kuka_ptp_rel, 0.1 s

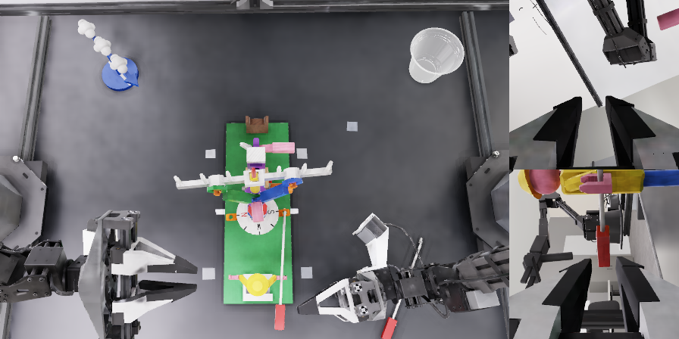R joints 34 30 55 24 -86 88, -166 -76 89, -17 99 1, -1 1 -100, 18. L joints -34 -14 53 -48 -47 -118, -129 78 270, -3 -100 -5, 90 -5 44, 18. Camera -156 -7 800, 29 1 -96, -1 -100 -1

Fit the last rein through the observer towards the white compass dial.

R: PTP_REL {A1 0.14, A2 0.00, A3 0.11, A4 0.13, A5 -0.10, A6 0.03}
R: GRIP(18.5)
L: GRIP(18.1)
